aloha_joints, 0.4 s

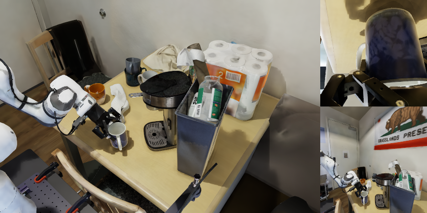R joints -91 -61 119 -141 13 159 99, 485 -19 82, 23 -73 -65, 96 27 4, 79. Camera 11 -627 936, 58 46 -68, 62 -78 0
[-1.584, -1.072, 2.071, -2.467, 0.224, 2.774, 1.727, 0.88]

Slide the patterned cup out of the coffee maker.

[-1.492, -1.060, 2.039, -2.526, 0.239, 2.719, 1.769, 0.43]
